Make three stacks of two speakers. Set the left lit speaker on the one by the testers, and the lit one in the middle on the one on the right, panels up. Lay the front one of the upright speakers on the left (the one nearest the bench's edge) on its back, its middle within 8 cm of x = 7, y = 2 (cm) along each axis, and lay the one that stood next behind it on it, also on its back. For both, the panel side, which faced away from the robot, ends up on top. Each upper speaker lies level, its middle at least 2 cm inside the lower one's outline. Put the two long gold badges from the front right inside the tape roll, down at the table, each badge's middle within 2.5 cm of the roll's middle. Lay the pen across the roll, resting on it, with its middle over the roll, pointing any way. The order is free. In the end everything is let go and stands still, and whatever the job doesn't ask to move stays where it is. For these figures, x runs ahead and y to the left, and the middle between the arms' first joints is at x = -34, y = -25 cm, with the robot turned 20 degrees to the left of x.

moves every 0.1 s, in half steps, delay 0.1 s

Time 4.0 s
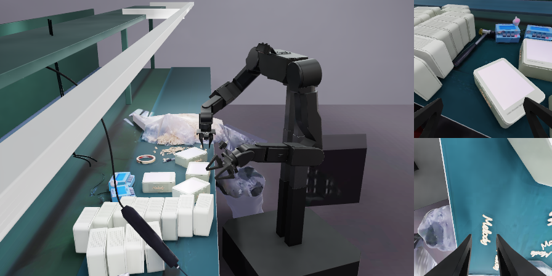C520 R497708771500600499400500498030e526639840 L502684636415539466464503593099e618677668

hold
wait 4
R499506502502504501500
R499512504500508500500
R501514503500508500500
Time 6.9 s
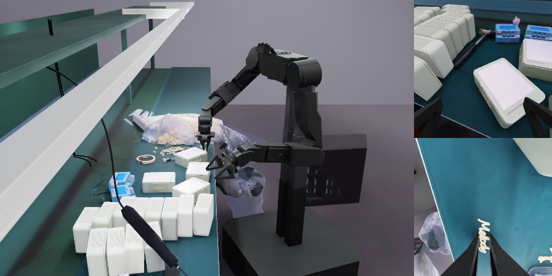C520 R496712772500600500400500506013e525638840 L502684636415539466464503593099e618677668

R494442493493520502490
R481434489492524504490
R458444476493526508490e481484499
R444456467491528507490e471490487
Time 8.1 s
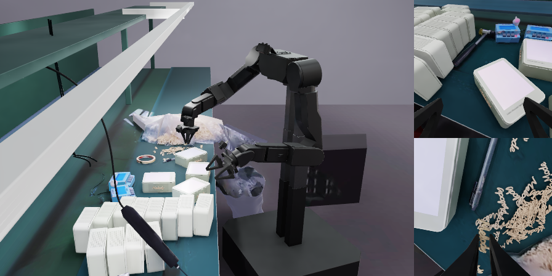C520 R471699761490599494415495553013e515637832 L502684636415539466464503593099e618677668

R431498462492524504490e461504454
R426494464494526504490e460496453
R430496464495524502490
R437504458493524502490
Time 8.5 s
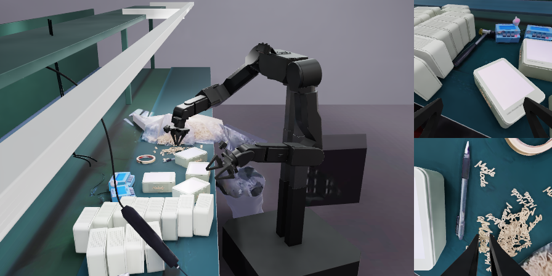C520 R457698755486599492426495567013e509639823 L502684636415539466464503593099e618677668

R438504460493524502490
R431498462495524502490
R428496465494526504490e462492441
R428496463492526504490e464488442
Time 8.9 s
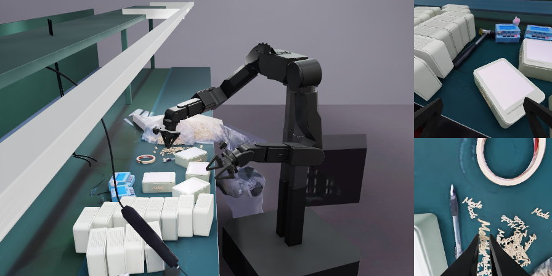C520 R445699748483598491438496578013e503640812 L502684636415539466464503593099e618677668

R434498465496522501490
R439504463494524500490
R445504463493522502490
R465502479496514501490
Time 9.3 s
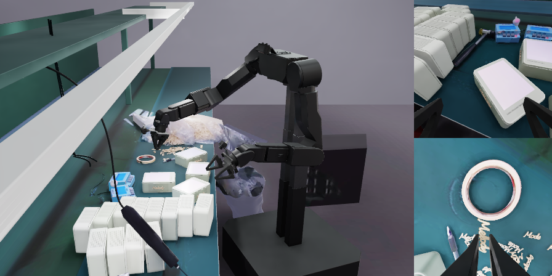C520 R432699742479597491451498587013e497639801 L502684636415539466464503593099e618677668

R471504487498512499490
R469506486497512501490
R472504477496510501490
R479502477496508501490
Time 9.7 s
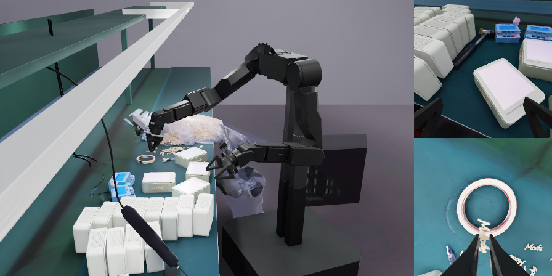C520 R426701740477597492458498591013e494638794 L502684636415539466464503593099e618677668

R480502484496508501490
R486500491496506501490
R491502488
R492504486498504499490
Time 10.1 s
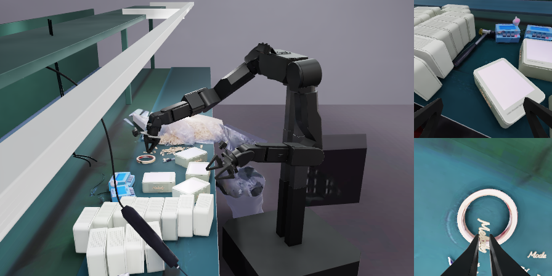C520 R423702739476597492462499593013e493637790 L502684636415539466464503593099e618677668

R493508485
R492506480496502501490
R494504487
R497500490
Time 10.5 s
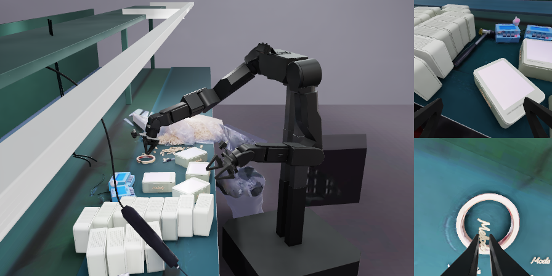C520 R421704738476597492464499593013e493637787 L502684636415539466464503593099e618677668

R498494489
R497492484
R497490484
R498494487
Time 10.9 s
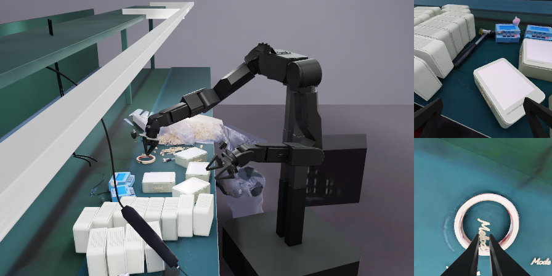C520 R421704738476597492465499593013e493637787 L502684636415539466464503593099e618677668

R500498494
hold
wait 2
R498510499
R496518499
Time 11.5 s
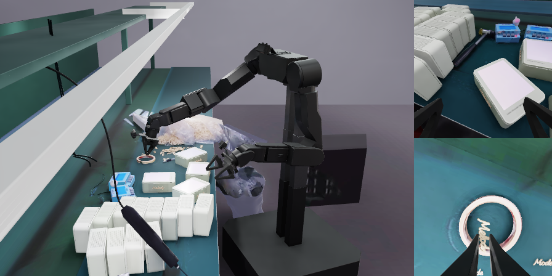C520 R421704736476597491464500593013e492637786 L502684636415539466464503593099e618677668

R497522501
R499518504
R498516506
R499516504
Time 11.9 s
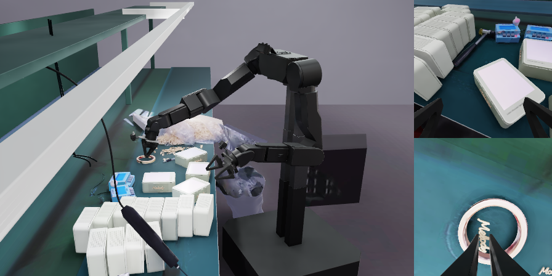C520 R420707736476597490464500593013e492637784 L502684636415539466464503593099e618677668

R501516503
R501514503
R501508503
R501504504
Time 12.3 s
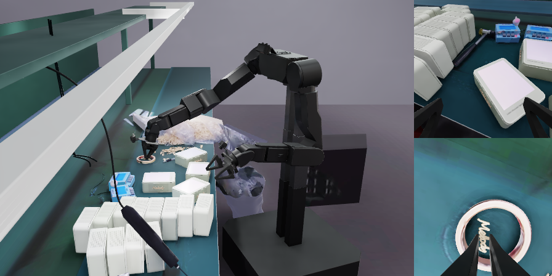C520 R420710736476597490464500593013e492637782 L502684636415539466464503593099e618677668

hold
hold
R499500502502500501514
R499500502502500501511
R499500502500500500509
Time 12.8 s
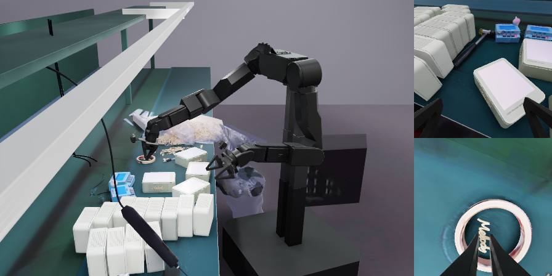C520 R420710736476597490464500593018e492637782 L502684636415539466464503593099e618677668

hold
hold
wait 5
R499490502
R501478503
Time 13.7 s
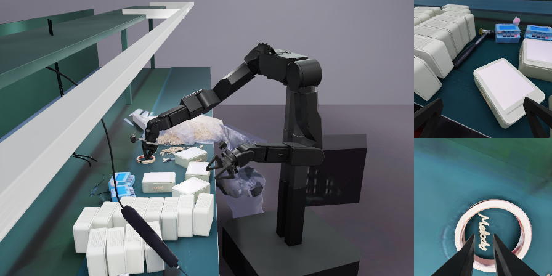C520 R420710736476597490465500594022e492637783 L502684636415539466464503593099e618677668

R511466504502490501500
R520462514502482501500
R539474538504476499509
R561490548508470496509
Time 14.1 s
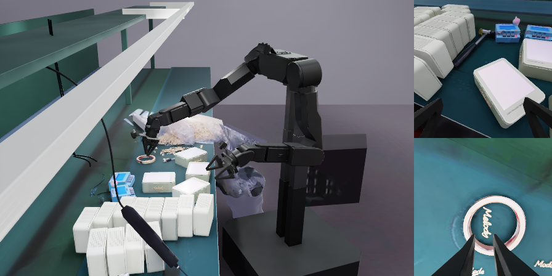C520 R422703736478597489458500591024e493636788 L502684636415539466464503593099e618677668

R547500530505478498505
R544500525503478499500
R557498530504472499500
R561502537505474498500
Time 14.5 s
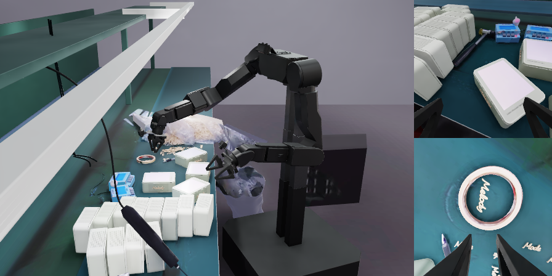C520 R431702742481598489444499583031e496638800 L502684636415539466464503593099e618677668

R562508551508476496500
R564502540507472498500
R562502533505472498500
R565504539506474496500
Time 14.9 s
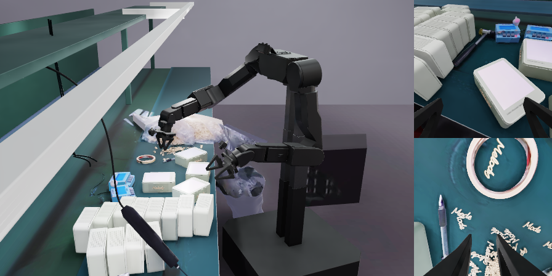C520 R442702750485598490430497572031e501637813 L502684636415539466464503593099e618677668

R566502541506472496500
R562502540506474496500
R563504542508474496500
R568504540506472496500
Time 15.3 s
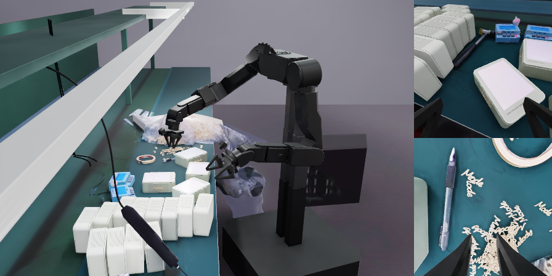C520 R452702758489599490419496558031e505635822 L502684636415539466464503593099e618677668

R564504540506474496500
R563504542508474496500e517468547
R568502542506472496500e517464547
R564500540506474496500
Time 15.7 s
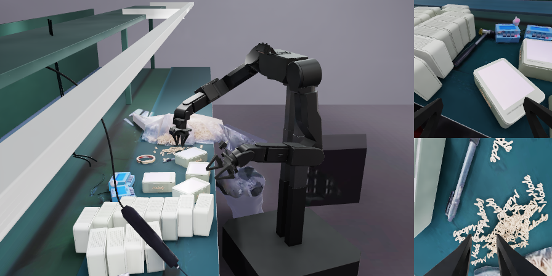C520 R463702765493599492410497542031e509630831 L502684636415539466464503593099e618677668

R563502542508474496500
R570504541508470496500
R565504539506474496500
R563502542506476496500
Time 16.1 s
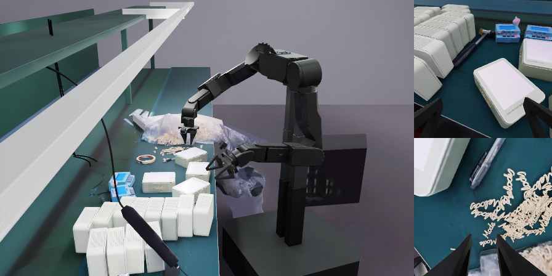C520 R474702772496600494403498525031e512625838 L502684636415539466464503593099e618677668

R562502540508474496500
R562504540508476496500
R540504523503486497500
R534508519503488497500
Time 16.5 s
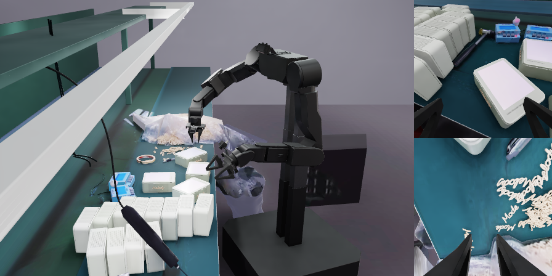C520 R483702778498600497401498511031e515621843 L502684636415539466464503593099e618677668

R534512519503488497500
R536514524505488498500
R532510522505490498500
R526508516503492497500
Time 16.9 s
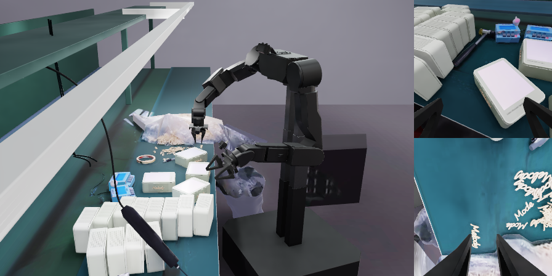C520 R487704781499600498400499504031e516620844 L502684636415539466464503593099e618677668

R521510512503494499500
R519514513503496499500
R520516514503494497500
R518516515503496497500
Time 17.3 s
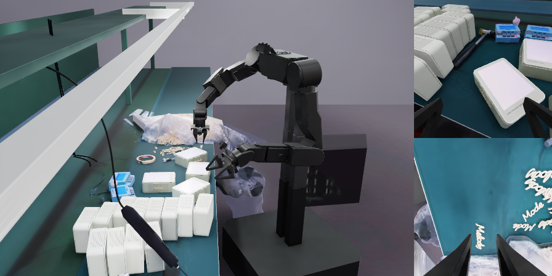C520 R489706782499600498400499501031e516620845 L502684636415539466464503593099e618677668

R513514511
R510510512
R509508512
R509506510
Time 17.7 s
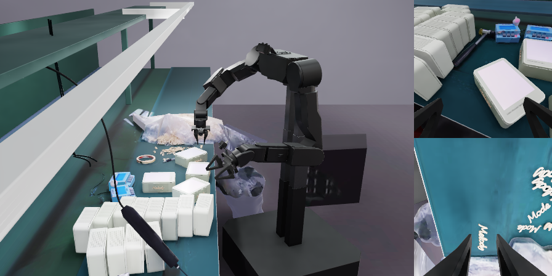C520 R490707782500600498400500500031e517620845 L502684636415539466464503593099e618677668

R509506510
R509508510
R508506507
R504502506
R501500504
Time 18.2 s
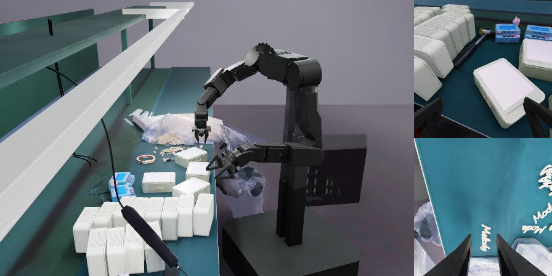C520 R491708783501600499400501500031e517620845 L502684636415539466464503593099e618677668

hold
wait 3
R499506502500502500500
R499512504500506500500
R499512504500508500500
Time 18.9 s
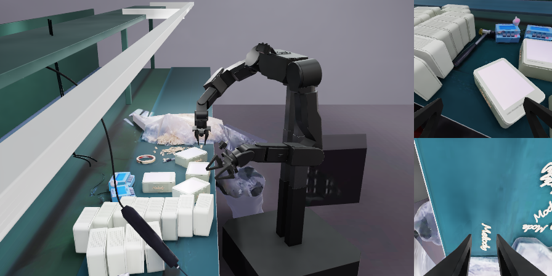C520 R491708783501600500400501500031e517620845 L502684636415539466464503593099e618677668

R497514501
R498514495
R498514495
R500514494
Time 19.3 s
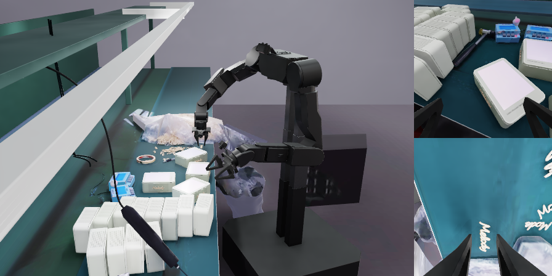C520 R491710786500600501400500503031e517620845 L502684636415539466464503593099e618677668

R502514490
R503514486
R504514484
R504516484
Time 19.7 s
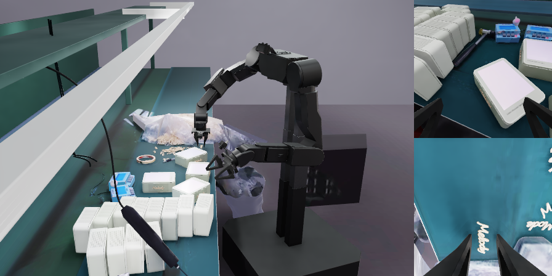C520 R490712787500600501400500504031e517621845 L502684636415539466464503593099e618677668

R504516484
R500500500500500500500
hold
R500498500
R502498494
R502498494
R502500494498500499469
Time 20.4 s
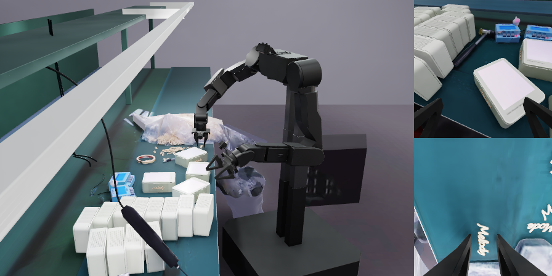C520 R490712786500600501400500503031e517621845 L502684636415539466464503593099e618677668

R500500494498500499469
R500500494500500500484
R499500496500500500489
R498500493497500501489
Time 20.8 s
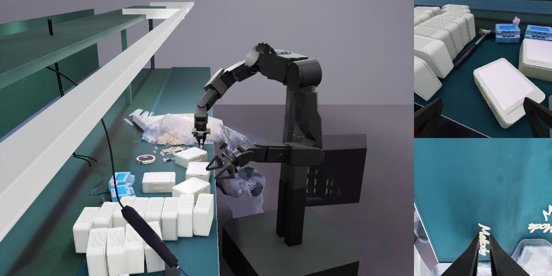C520 R491712786500600501400500503012e517621845 L502684636415539466464503593099e618677668

R499500496497500501489
hold
R499500496
R499500496
R499500496
R500496494
R499494491
R499494480
R499492468
R498490452
R498490435
R496478424491500501490
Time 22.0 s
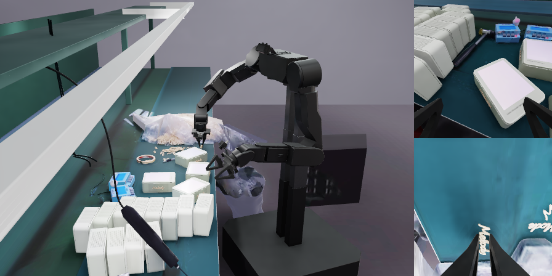C520 R490712786500600506400500505012e517622843 L502684636415539466464503593099e618677668

R497466416487504502490
R482450417483510505490
R463446444488520509490
R440462459491528507490
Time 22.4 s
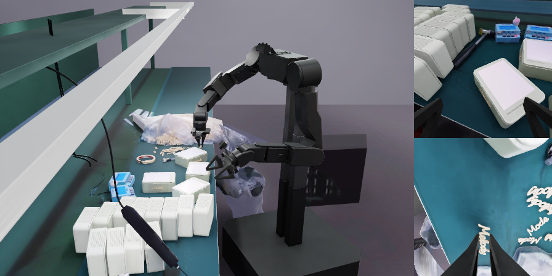C520 R489707775500600501401499514012e515626840 L502684636415539466464503593099e618677668

R434476453489528507490
R441486457492522505490
R439492469494522504490
R430496470494526504490
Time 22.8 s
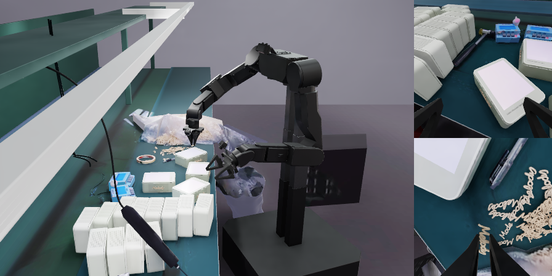C520 R479703769496600497405497532012e513628837 L502684636415539466464503593099e618677668

R428496463492524505490
R429496461492524505490
R426496464494528504490
R428494465494526504490
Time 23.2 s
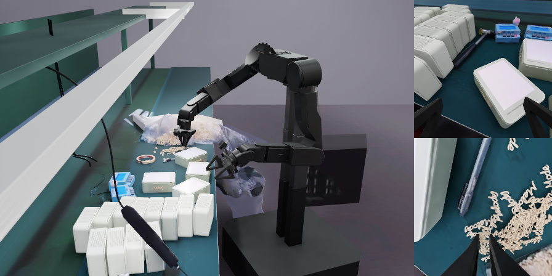C520 R466703763492600494412496548012e509632830 L502684636415539466464503593099e618677668

R428494463492526504490
R428496465492528504490
R430494466494526504490e469504450
R430494464494526504490e468500448
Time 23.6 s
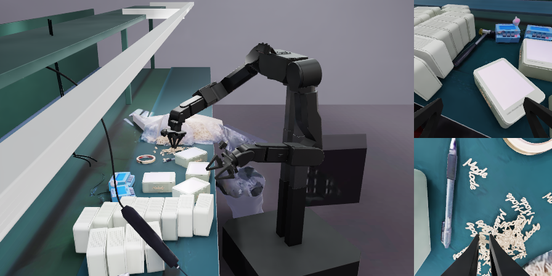C520 R453703757488599492423496564012e505635821 L502684636415539466464503593099e618677668

R426494464494526504490
R435500463492524504490
R435500463492526504490
R429496468494528504490
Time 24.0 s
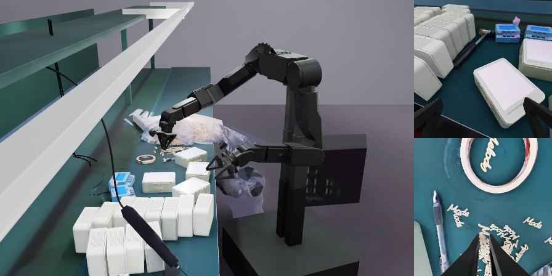C520 R440703751484598491436496577012e499636811 L502684636415539466464503593099e618677668

R429494468494526504490
R437494468495524502490
R445498476495522502490
R453496478497518503490
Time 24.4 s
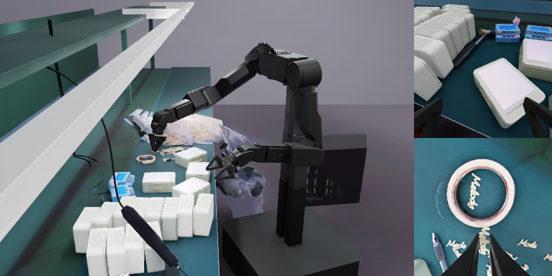C520 R428703745480598491450498587012e495636800 L502684636415539466464503593099e618677668

R462496482497514501490
R471494485497510501490
R475494487497508501490
R479496488497508501490
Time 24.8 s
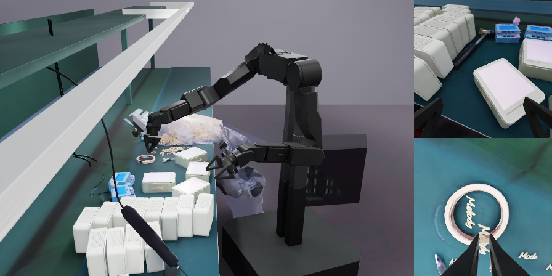C520 R422704743478597491458499591012e492634793 L502684636415539466464503593099e618677668

R480496484497506501490
R481494482497506503490
R480494484497506501490
R482494485497506501490
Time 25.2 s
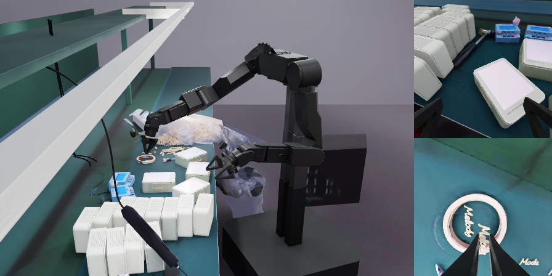C520 R419704742477597492463499593012e491634789 L502684636415539466464503593099e618677668

R484492486
R492494486
R493492489
R495492490
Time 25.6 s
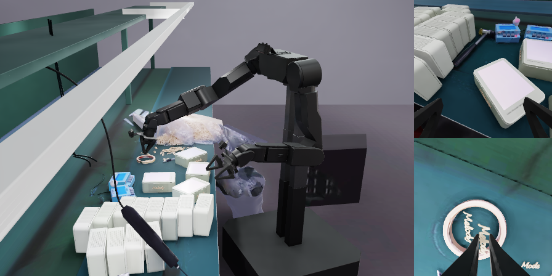C520 R417704742477597492465499594012e490633786 L502684636415539466464503593099e618677668

R494490487
R494490487
R494490487
R497492490
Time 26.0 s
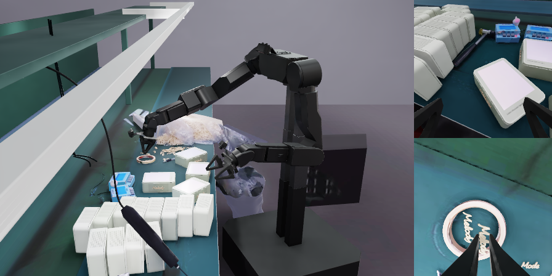C520 R417704741476597492465499594012e490633786 L502684636415539466464503593099e618677668

R499498496
hold
hold
R501510498
R500518500
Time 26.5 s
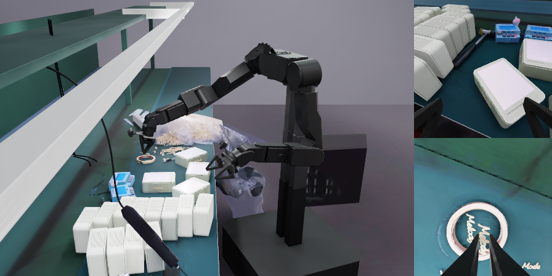C520 R416703740476597491465500594012e490632785 L502684636415539466464503593099e618677668

R501522503
R501518504
R501516504
R499514502
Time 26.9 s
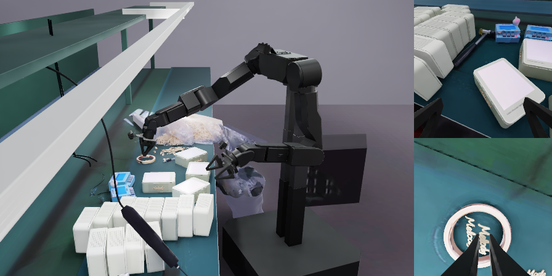C520 R417707740476597491465500594012e490633784 L502684636415539466464503593099e618677668

R500516500
R499512502
R501508504
R499502504
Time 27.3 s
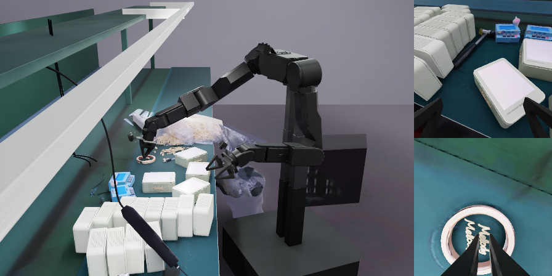C520 R417709740476597491465500594012e490633782 L502684636415539466464503593099e618677668

hold
hold
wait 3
R500500500500500500514
R500500500500500500511
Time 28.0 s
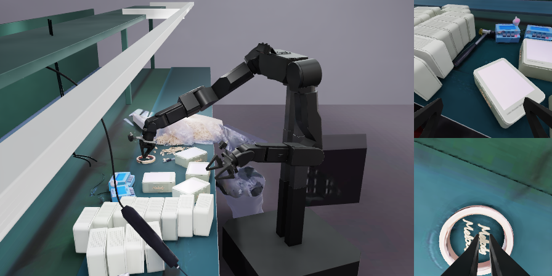C520 R416709740476597491465500594013e490633782 L502684636415539466464503593099e618677668

R500500500500500500509
hold
hold
hold
